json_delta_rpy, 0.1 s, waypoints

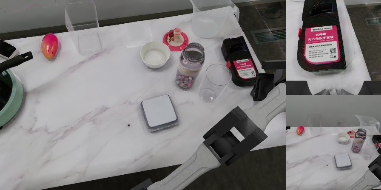R 132 -571 15, 61 -30 -73, -44 -90 0, 30. Camera -7 -1 804, 39 -22 -89, -49 -87 0

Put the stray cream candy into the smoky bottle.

{"arm": {"position": {"x": -1.9, "y": 3.2, "z": -1.6}, "rotation": {"roll": -0.2, "pitch": 0.3, "yaw": 0.9}, "grip": 0.41}}
